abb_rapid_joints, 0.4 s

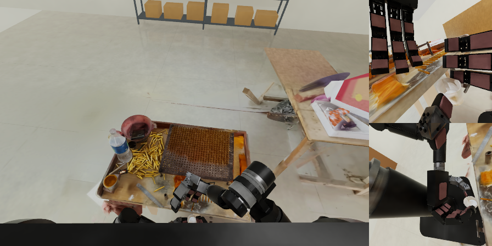R joints 118 -100 -130 -96 0 95 64, 284 15 163, 17 92 -35, -14 -33 -93, 117, tips -37 84 168, 68 210 227, 66 239 202, 66 255 167. L joints 77 102 96 30 -55 -75 41, 281 -43 -27, 29 -25 -93, 4 97 -25, 33, tips -21 -98 159, -27 -145 160, -40 -148 123, -38 -167 96. Torso joints 12. Base. Camera 110 2 893, 64 -1 -77, 0 -100 1
T_ROB_R: MoveAbsJ [117.8,-100.2,-130.5,-95.6,0.1,94.9,64.2], vmax, fine, tool0;
T_ROB_R: g_MoveTo 117.0;
T_ROB_R: Set_thumb [-37.4,83.9,167.7];
T_ROB_R: Set_index [68.4,210.3,226.8];
T_ROB_R: Set_middle [66.3,238.6,202.5];
T_ROB_R: Set_ring [66.0,254.6,167.4];
T_ROB_L: MoveAbsJ [76.5,102.5,95.9,30.3,-54.8,-74.6,40.6], vmax, fine, tool0;
T_ROB_L: g_MoveTo 32.7;
T_ROB_L: Set_thumb [-20.5,-98.3,158.8];
T_ROB_L: Set_index [-26.6,-144.8,159.7];
T_ROB_L: Set_middle [-39.5,-148.2,122.7];
T_ROB_L: Set_ring [-38.3,-166.8,96.4];
Set_torso [12.3];
Set_base [0.0,0.0,0.0];

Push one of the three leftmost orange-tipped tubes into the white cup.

T_ROB_R: MoveAbsJ [119.2,-101.6,-130.5,-93.3,-1.5,95.8,64.6], vmax, fine, tool0;
T_ROB_R: Set_thumb [-37.3,84.4,166.8];
T_ROB_R: Set_index [67.9,210.2,226.8];
T_ROB_R: Set_middle [65.9,238.6,202.5];
T_ROB_R: Set_ring [65.9,254.1,167.0];
T_ROB_L: g_MoveTo 31.2;
T_ROB_L: Set_thumb [-20.3,-98.3,158.7];
T_ROB_L: Set_index [-26.6,-145.3,160.2];
T_ROB_L: Set_middle [-39.6,-147.8,122.3];
T_ROB_L: Set_ring [-38.4,-166.3,96.1];
Set_base [-0.1,0.2,0.0];
